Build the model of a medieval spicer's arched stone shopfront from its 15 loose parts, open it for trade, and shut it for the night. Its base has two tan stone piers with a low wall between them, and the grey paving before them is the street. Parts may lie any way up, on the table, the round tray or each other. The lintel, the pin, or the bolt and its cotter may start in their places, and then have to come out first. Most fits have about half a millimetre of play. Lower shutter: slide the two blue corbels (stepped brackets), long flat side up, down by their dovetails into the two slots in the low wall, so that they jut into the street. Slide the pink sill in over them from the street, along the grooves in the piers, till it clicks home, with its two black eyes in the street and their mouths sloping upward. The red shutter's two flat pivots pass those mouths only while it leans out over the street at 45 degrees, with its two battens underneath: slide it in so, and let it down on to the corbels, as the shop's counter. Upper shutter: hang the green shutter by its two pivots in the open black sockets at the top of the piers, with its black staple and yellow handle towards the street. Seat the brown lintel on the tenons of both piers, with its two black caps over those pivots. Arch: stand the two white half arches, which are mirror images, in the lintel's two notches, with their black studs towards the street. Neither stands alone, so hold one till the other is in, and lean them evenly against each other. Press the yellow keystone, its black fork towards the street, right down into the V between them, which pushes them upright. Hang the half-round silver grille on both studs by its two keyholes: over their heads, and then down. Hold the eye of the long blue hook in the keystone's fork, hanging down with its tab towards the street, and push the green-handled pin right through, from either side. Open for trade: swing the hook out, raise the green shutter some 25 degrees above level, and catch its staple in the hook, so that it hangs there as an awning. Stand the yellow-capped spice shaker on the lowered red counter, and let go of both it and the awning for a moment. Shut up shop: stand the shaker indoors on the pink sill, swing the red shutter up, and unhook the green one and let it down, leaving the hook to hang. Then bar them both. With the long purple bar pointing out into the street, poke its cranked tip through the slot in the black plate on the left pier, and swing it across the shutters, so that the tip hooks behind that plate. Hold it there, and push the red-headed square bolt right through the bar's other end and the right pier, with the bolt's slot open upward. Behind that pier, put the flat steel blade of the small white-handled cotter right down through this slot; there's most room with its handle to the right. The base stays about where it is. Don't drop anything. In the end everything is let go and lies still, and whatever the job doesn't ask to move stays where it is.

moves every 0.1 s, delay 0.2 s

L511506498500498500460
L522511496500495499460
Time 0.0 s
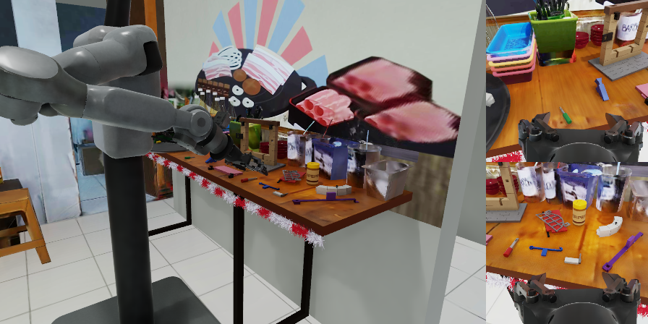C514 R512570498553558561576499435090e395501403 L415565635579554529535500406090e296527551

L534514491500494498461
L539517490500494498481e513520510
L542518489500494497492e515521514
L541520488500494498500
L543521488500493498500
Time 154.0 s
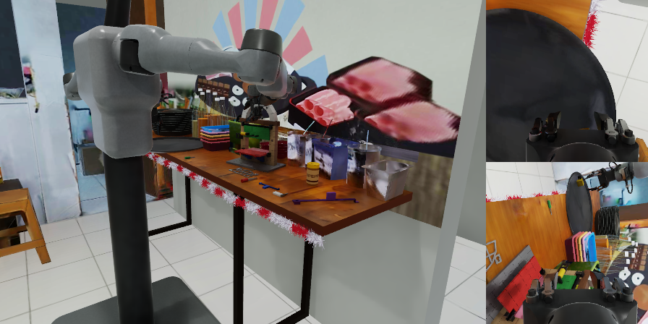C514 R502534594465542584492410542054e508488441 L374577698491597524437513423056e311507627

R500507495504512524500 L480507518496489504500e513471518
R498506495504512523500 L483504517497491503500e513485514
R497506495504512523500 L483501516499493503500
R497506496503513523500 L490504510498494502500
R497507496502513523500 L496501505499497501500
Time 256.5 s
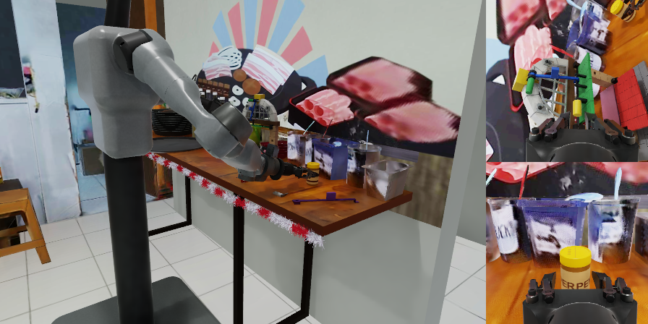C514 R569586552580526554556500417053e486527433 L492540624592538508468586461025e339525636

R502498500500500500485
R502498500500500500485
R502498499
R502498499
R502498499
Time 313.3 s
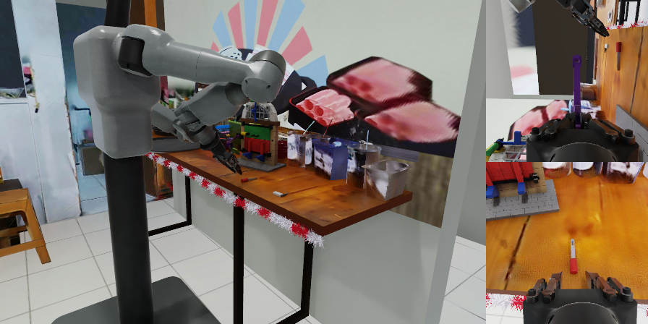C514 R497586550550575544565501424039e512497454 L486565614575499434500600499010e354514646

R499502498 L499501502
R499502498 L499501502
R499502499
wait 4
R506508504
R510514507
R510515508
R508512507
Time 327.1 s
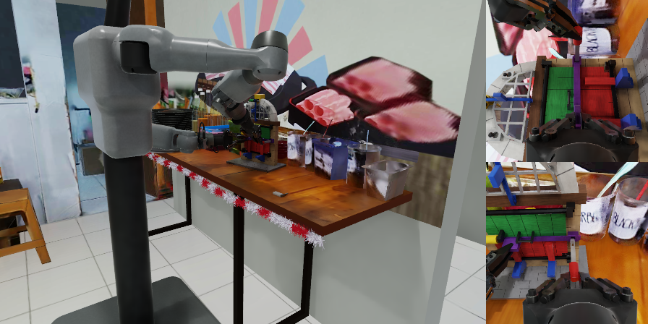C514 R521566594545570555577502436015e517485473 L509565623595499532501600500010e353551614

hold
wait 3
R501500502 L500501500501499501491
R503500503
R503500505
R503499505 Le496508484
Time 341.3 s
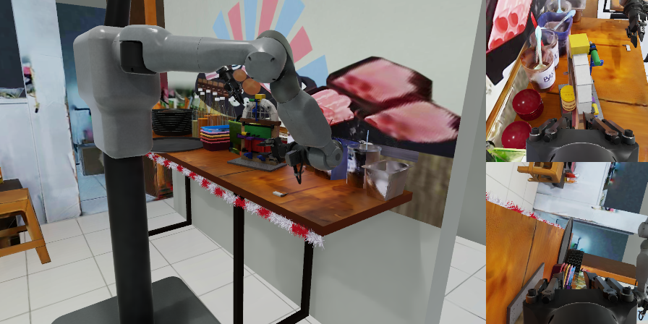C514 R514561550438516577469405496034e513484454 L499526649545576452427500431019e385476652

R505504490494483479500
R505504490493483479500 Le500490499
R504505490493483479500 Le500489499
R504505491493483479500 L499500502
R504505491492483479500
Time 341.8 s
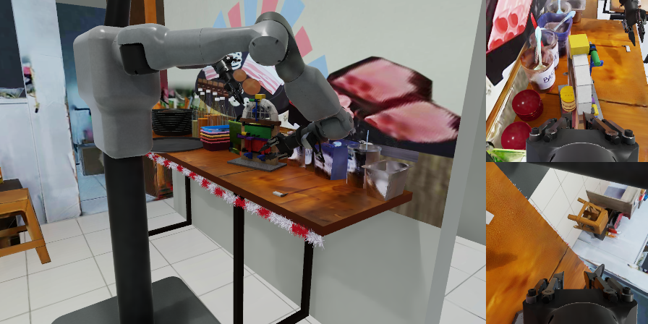C514 R516565543431550552438422493034e514473459 L499526649545575452427500431019e385474652

R504505491492483479500
R504505491492483480500
R504506491492483480500e495467516
R504507491491483479500e494467517 Le501491499
R504508489491483479500 Le501489499
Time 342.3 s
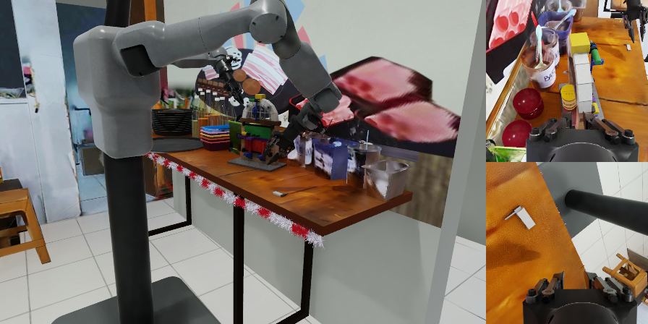C514 R518571536444579524417447481034e513460463 L499526649545576452428500431019e385473652

R504507490491483480500 L499501502
R504509490491483480500
R504509491491482480500
R504510490491482480500
R505511491491483480500e491475531
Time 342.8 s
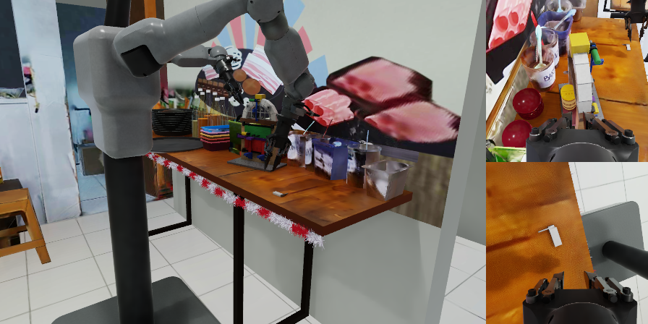C514 R523577530475597497411476462034e510447471 L499526649545576452427499431019e385470652

R504511492492484483500e490477534 Le501492499
R504509491492485484500 Le501491499
R504507493494489487500
R500506495496491491500
R500504497497495495500e493491521
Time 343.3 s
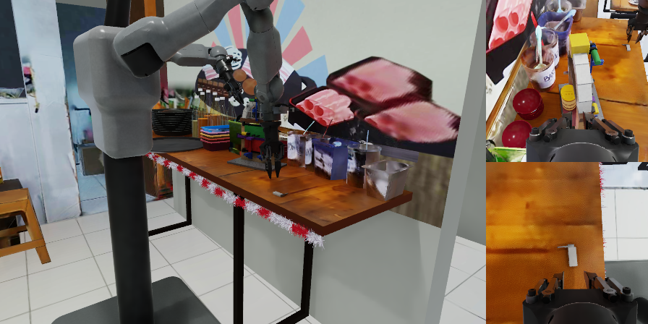C514 R527583526510598482419497441034e507439483 L499526649545576452427500431019e385468652

R498502498e494491517
R502498499
R502499500
R501499501
hold
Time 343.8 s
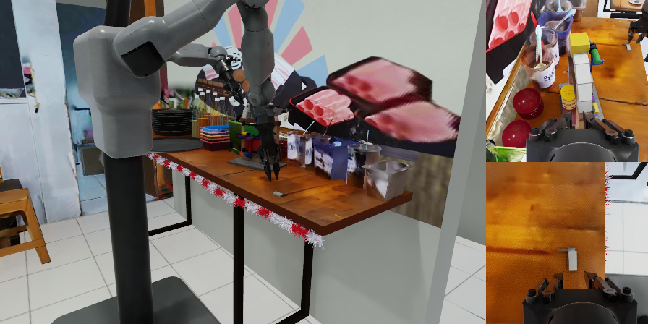C514 R527584524517596479423500437034e505437490 L499526649545576452427500431019e385468652

R502509499
R503516497
R501519495e501505516
R501515495e498501519
R503511495
R503508498
R501507499e497500513
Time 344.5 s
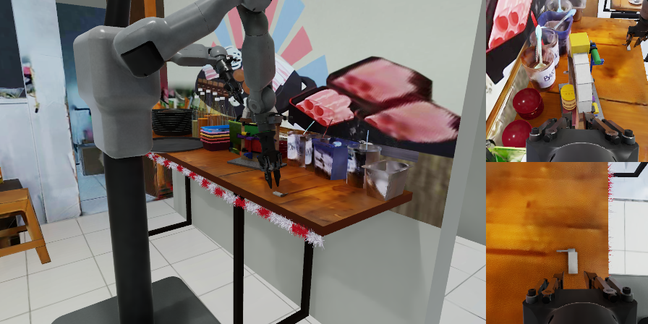C514 R528591523517597480423500437034e506439494 L499526649545576452427500431019e385468652

R502506499e495498515
R503505497
R503505498
R501504499
R501504499e497499510
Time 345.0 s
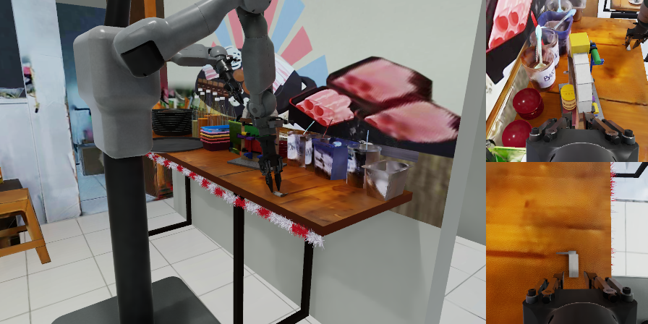C514 R528594522517596480423500437034e505439499 L499526649545576452427500431019e385468652

R501504500e497499511
R502501499499499499472
R501500500500499500472
R501500500500500500481
R501500500500500500492
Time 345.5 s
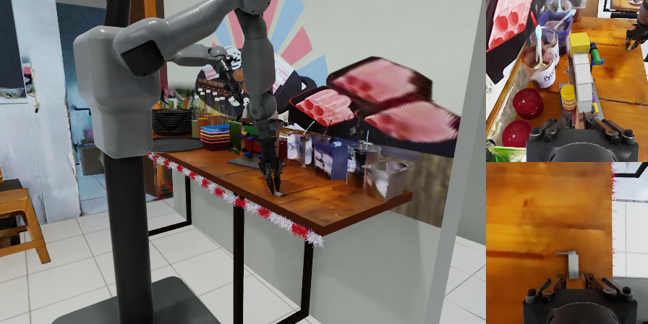C514 R528596522517596480423500436015e505439501 L499526649545576452427500431019e385468652

R501500500500500500492
R500500499500500500492
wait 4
R500491499
R500483500
R502472505502501501490
R503467507503502503490
R508472517509507508490
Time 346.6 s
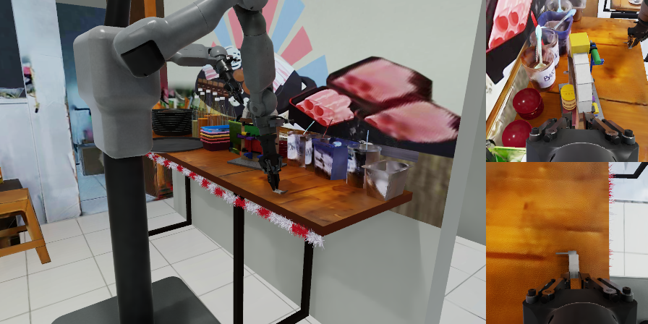C514 R528592522516597479423499437015e504437499 L499526649545576452427500431019e385468652

R511481526515512513490
R515486529517515515490
R514488529517515516490e513517472
R513490529516515516490
R513491527515515515490
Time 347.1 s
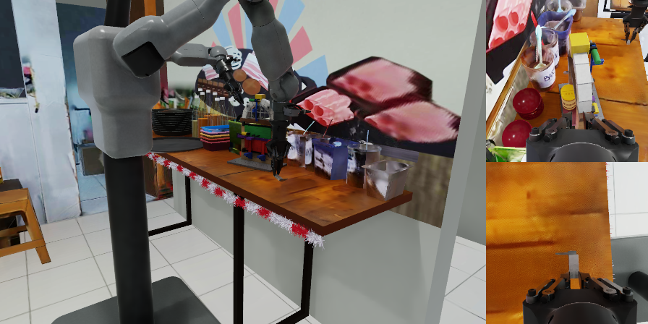C514 R529581532492600498414493449015e505435487 L499526649545576452427500431019e385468652

R512492528516515515490
R511492528516515516490
R512492527515516516490
R512492527515517515490
R511492526515517515490
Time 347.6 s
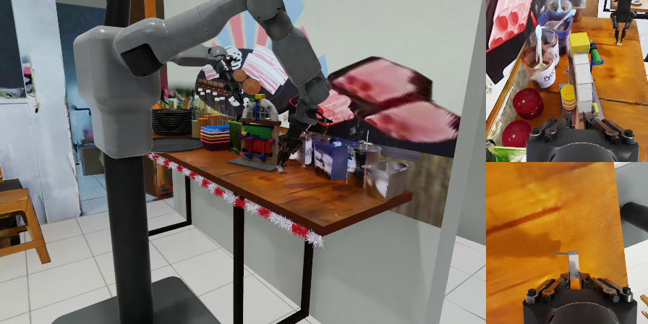C514 R533576547468590530408477469015e511448477 L499526649545576452427500431019e385468652

R510492525515517516490
R511493526514517516490
R510493525513517515490
R509493525513517515490
R509492525513517516490
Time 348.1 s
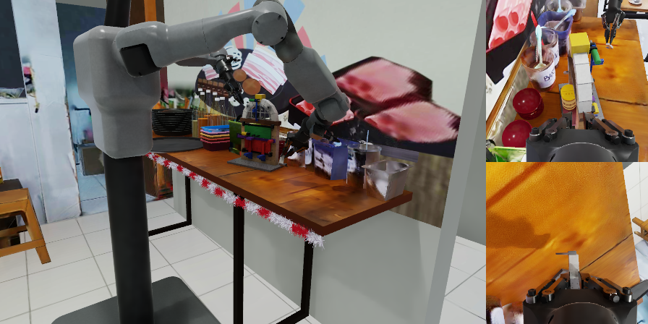C514 R538571561460567563411457488015e515463471 L499526649545576452427500431019e385468652

R509493525512518516490
R508493525512518516490
R507492525512518516490
R506493525511518516490
R506492525511518516490
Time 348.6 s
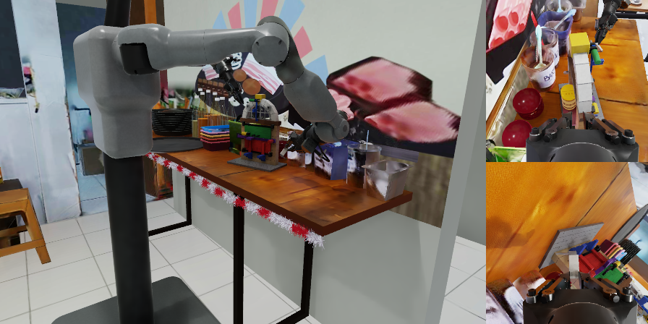C514 R544565576471537589427432504015e516477466 L499526649545576452427500431019e385468652

R506491526511517517490
R505492526511517517490
R505492526510518517490
R504492526510518517490
R504490526510517517490
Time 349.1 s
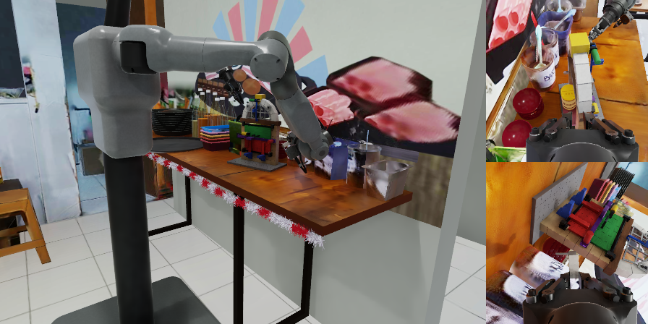C514 R549561588493515599449414510015e516485464 L499526649545576452427500431019e385468652

R503492526509516517490
R501492526508515516490
R500492524507513515490
R500491523507512514490
R501492521506511512490
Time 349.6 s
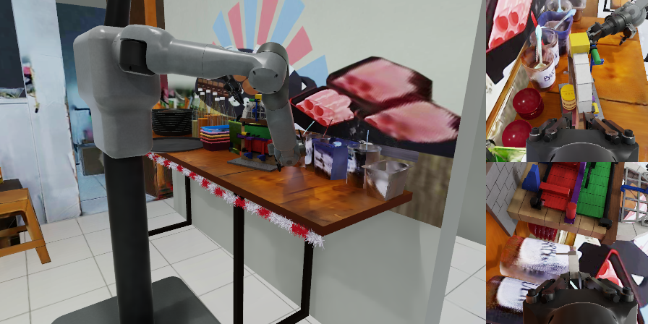C514 R554556600525502597482402507015e515492465 L499526649545576452427500431019e385468652

R499493519505509511490
R499494515504507509490
R499495513504505507490
R499497508503503503490
R498498504
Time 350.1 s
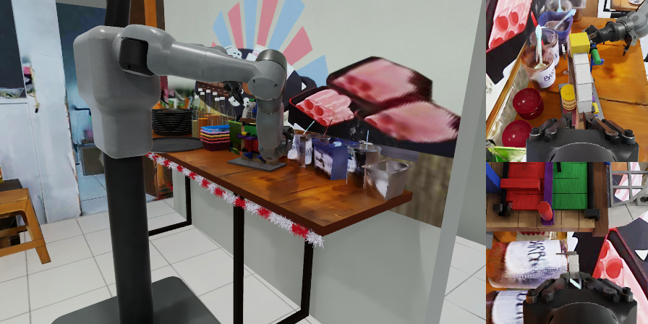C514 R556554607539501592499400501015e515496468 L499526649545576452427500431019e385468652

R499498502
R499497502
R499497502
R500497502
R500497502
R500497502
R500498502
R500498502
R500497501
R501497501
R501497501
R494498506501498500490
R488498510501497501490
R488498510501497501490
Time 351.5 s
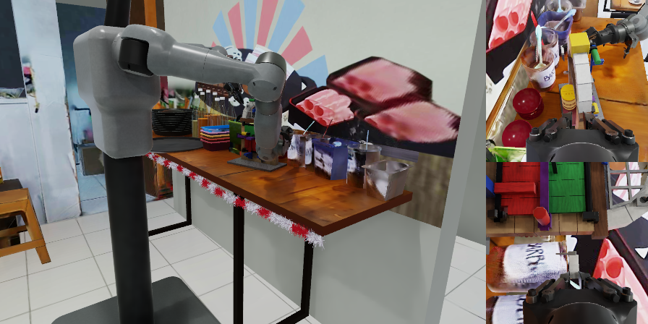C514 R555554608540500591501400500015e515497469 L499526649545576452427500431019e385468652

R489499509
R490499508501498500490
R490499507
R492499506501498500490
R494499505
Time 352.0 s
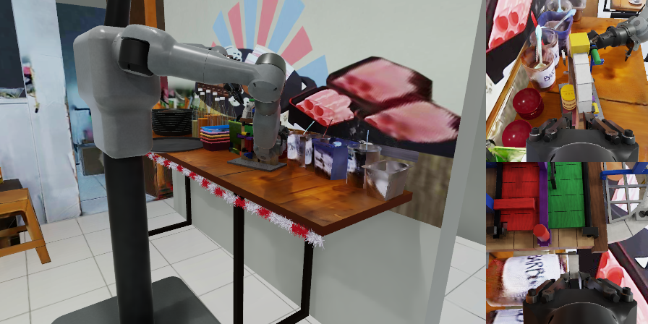C514 R551554612537500593502400499015e515498471 L499526649545576452427500431019e385468652

R494500504
R495500504
R493500504
R494500504
R496499503
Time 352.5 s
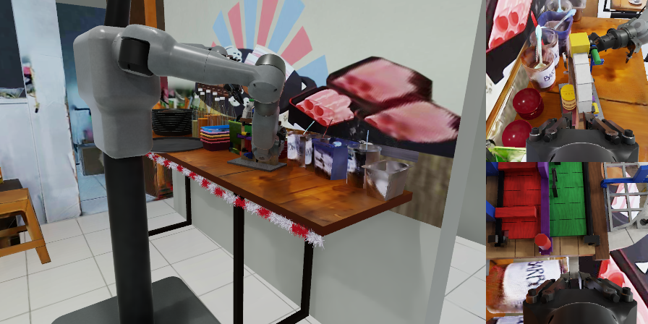C514 R548554613536499593502400499015e515498472 L499526649545576452427500431019e385468652

R498499502
R499498501
R499498501
R500498501
R500498501
R500498501
R500498501
R500498501
R500498501
R500498501
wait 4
R500501500
R499503500
R500505499
R501505499
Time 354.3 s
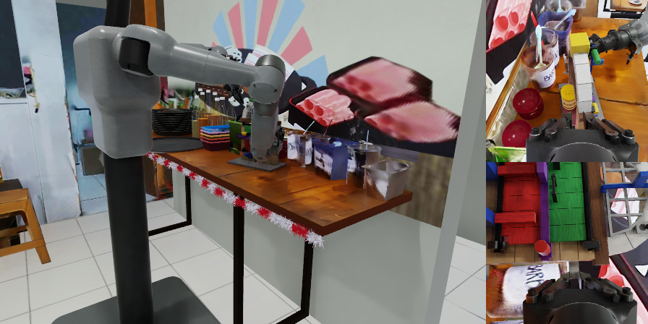C514 R546554614536499593502400498015e515499473 L499526649545576452427500431019e385468652

R501505499
R500505500
R500504500
R500503499
R500502499
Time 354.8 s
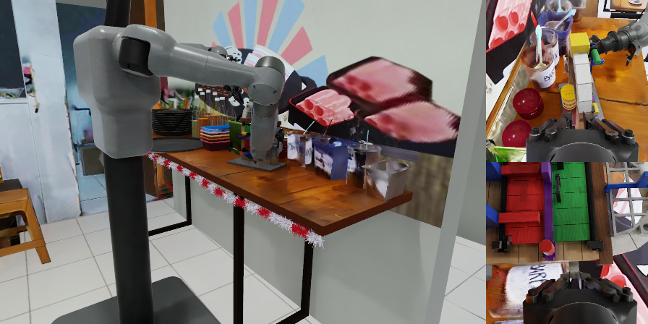C514 R547555614536499593502400498015e515500473 L499526649545576452427500431019e385468652

R500502499
R500502499
R500502499
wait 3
R501500499
R502500499
R501500499
R501501499
R501502499
R501503500
R501503500
hold
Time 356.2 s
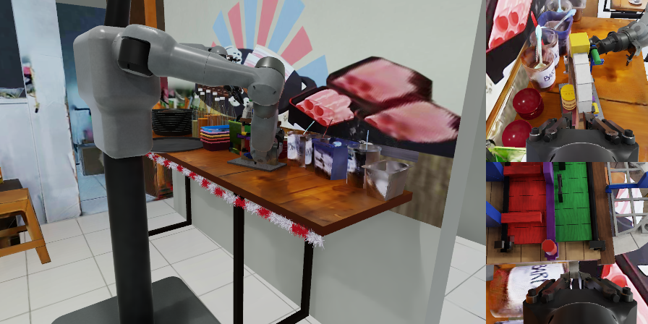C514 R546556614535499593502400498015e515500473 L499526649545576452427500431019e385468652

hold
hold
R501503499
R500506499
R500505499
R500505499
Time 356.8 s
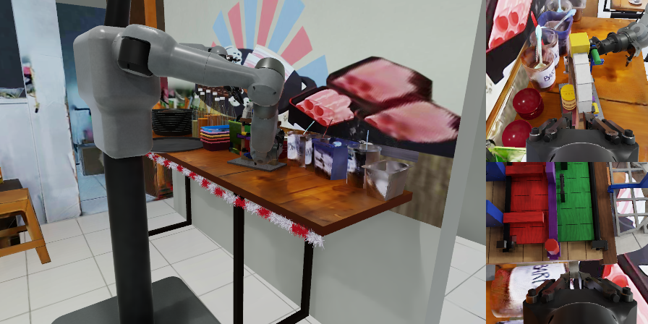C514 R546557614536499593502400498015e515501473 L499526649545576452427500431019e385468652

R501505500
R501505500
R501505499
R501506499
R501506499
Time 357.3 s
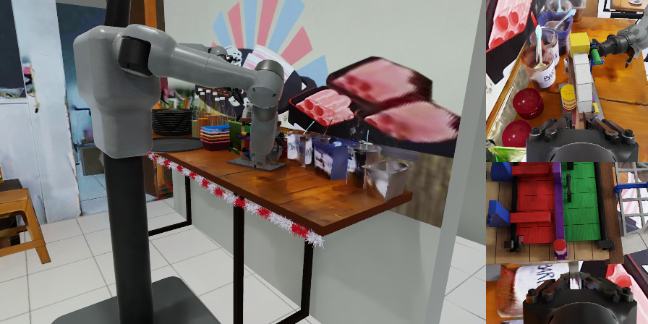C514 R546559614536498593502400498015e514502474 L499526649545576452427500431019e385468652

R501504499
hold
hold
hold
R501501500500500500514
R501501500500500500509
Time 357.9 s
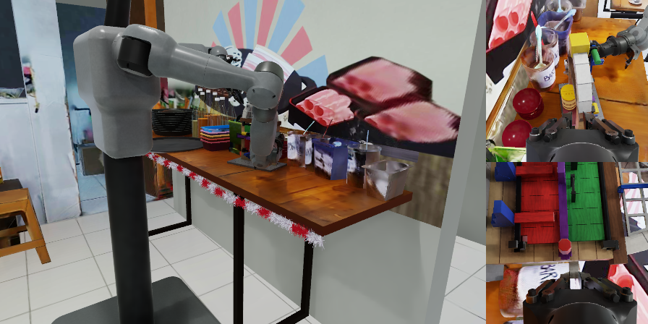C514 R546560613535499593502400498015e514503475 L499526649545576452427500431019e385468652

R500500500500500500507
R497498501
R497498501
R497498501
R494498493
R492498487
R493499484
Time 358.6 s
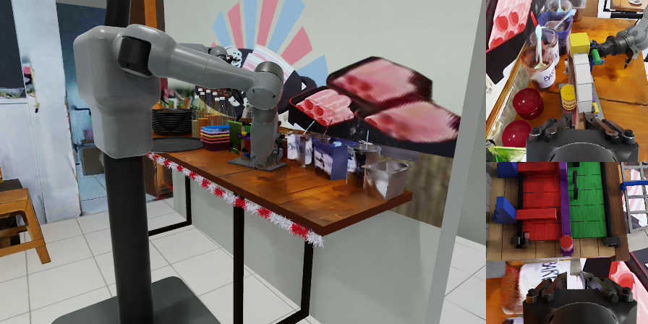C514 R547561613536499593502400498024e514503474 L499526649545576452427500431019e385468652

R496498491
R496498493
R495497493
R495498493
R496498494
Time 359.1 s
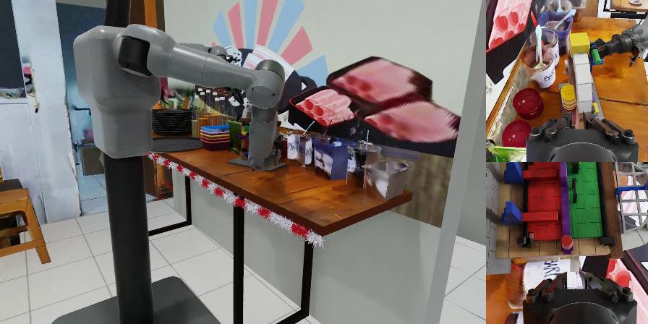C514 R545561607536499593502400498024e514502470 L499526649545576452427500431019e385468652

R496498495
R496498495
R496498495
R497498496
R498498498
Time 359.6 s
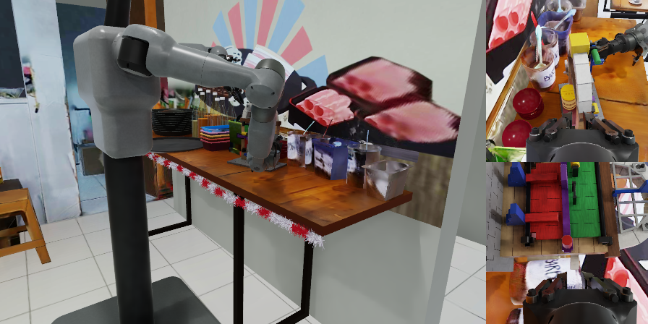C514 R543561604536499593502400498024e514501467 L499526649545576452427500431019e385468652

R498497500
R498497501
R498497501
R498497502
R498497502
R498497502
R498497502
R498497502
R499498501
hold
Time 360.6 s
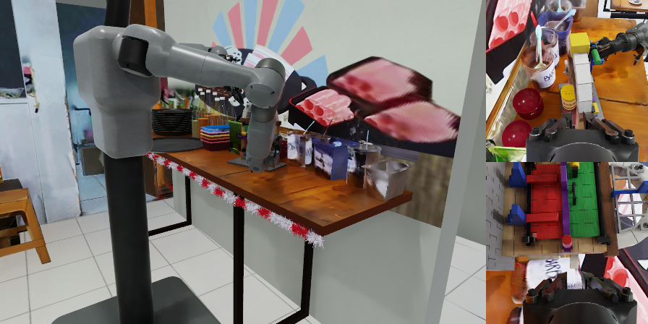C514 R543561603536499593502400498024e514501466 L499526649545576452427500431019e385468652

hold
hold
hold
hold
hold
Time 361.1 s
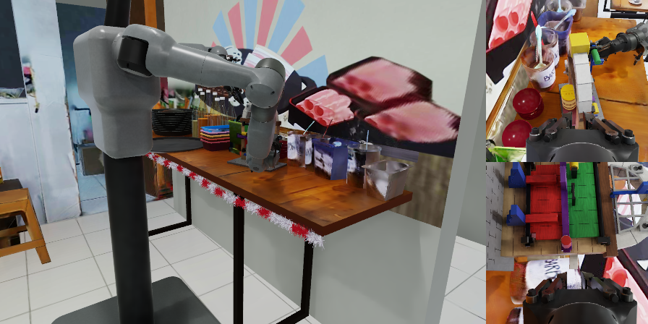C514 R543561603536499593502400498024e514501466 L499526649545576452427500431019e385468652

hold
hold
hold
hold
hold
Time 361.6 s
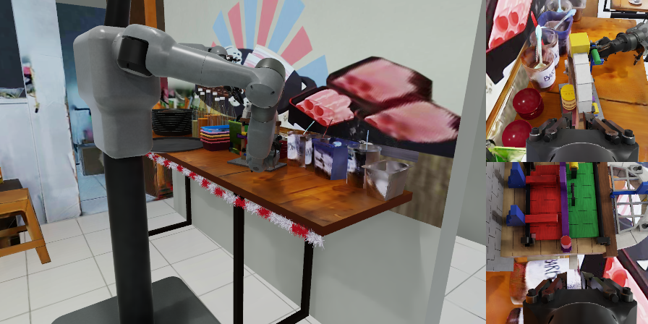C514 R543561603536499593502400498024e514501466 L499526649545576452427500431019e385468652

hold
hold
hold
hold
hold
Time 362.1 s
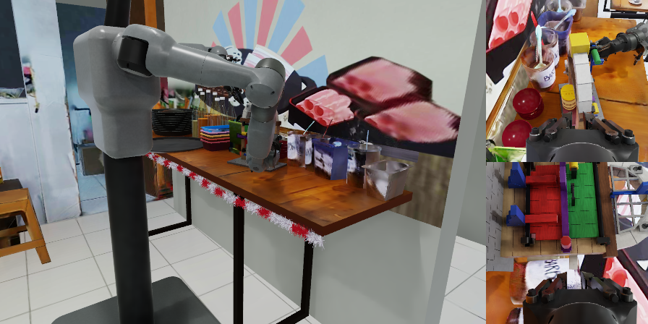C514 R543561603536499593502400498024e514501466 L499526649545576452427500431019e385468652

done
